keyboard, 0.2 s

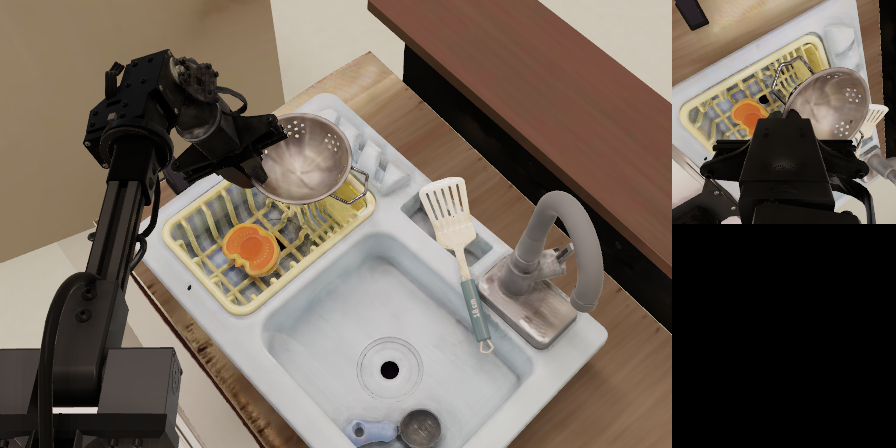R -80 594 382, 33 94 10, 90 -35 27, 7. Camera 746, 0 88 48, 100 0 0

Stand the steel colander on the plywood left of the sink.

> a12 f2 w25 q6 x7
